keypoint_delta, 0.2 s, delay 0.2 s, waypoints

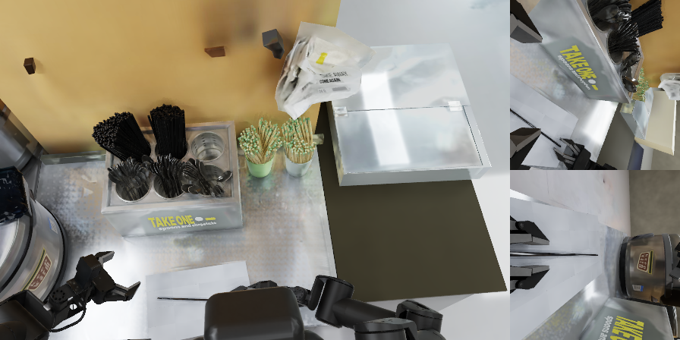R -78 1362 258, -93 37 4, 4 -1 100, 29. L -347 1166 304, 58 57 58, 70 0 -71, 105. Camera 1388, -1 89 45, 100 1 0

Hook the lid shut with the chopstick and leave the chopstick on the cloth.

R513477498499501473501501527 L500500500503500497497500503
